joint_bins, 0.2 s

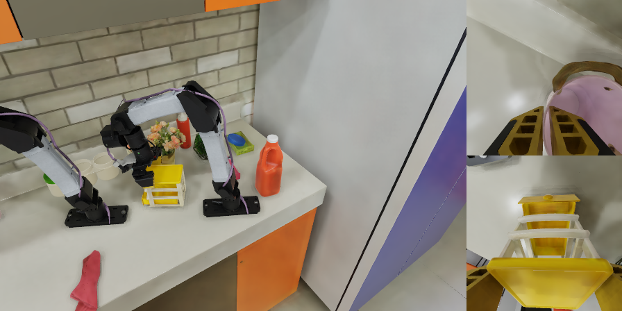R joints 75 101 80 -82 -1 -8, 67 28 120, -7 -22 -97, 99 -12 -4, 90. L joints 101 106 73 -41 27 41, -2 630 83, 39 33 -86, 80 -59 14, 6. Camera -742 -157 848, 77 -8 -63, -10 -99 1

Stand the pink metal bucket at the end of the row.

128 128 125 130 128 128 188 128 128 128 128 128 128 0
